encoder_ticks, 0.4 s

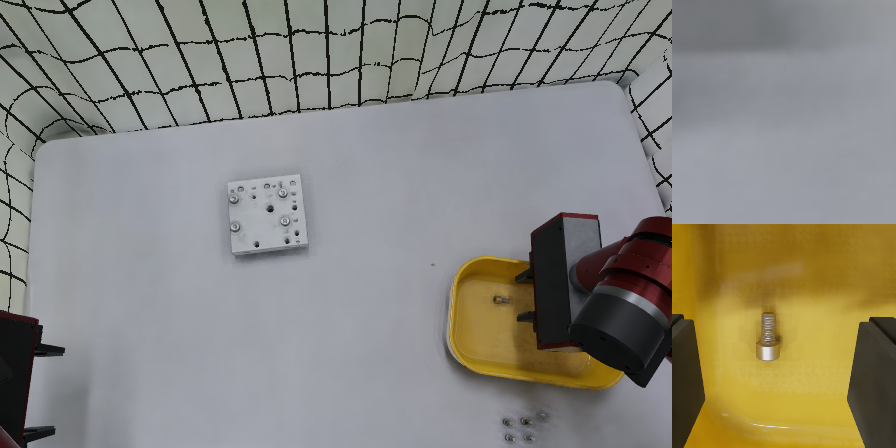R joints 154 -111 47 44 31 -104 -36, 457 -184 73, 0 0 -100, -99 14 0, 44. L joints -123 -117 79 -106 39 130 -67, 378 433 132, 0 0 -100, 100 -2 0, 78. Camera 376 111 720, 30 -5 -95, -7 -100 3
3801,789,2583,2551,2402,867,1636,44,647,713,2948,846,2492,3532,1285,78

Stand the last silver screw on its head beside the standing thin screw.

3799,788,2581,2541,2400,877,1636,29,647,713,2948,846,2492,3532,1285,78
